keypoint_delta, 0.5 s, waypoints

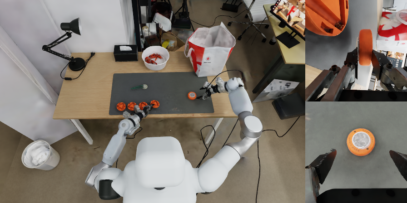R 337 1198 774, -59 77 25, 39 0 92, 88. L -10 1212 678, 59 38 72, 24 -93 29, 23. Camera 1262, -1 86 51, 100 1 0

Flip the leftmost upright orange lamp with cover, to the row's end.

R500500500498500496502500504 L499523500498509499501497503
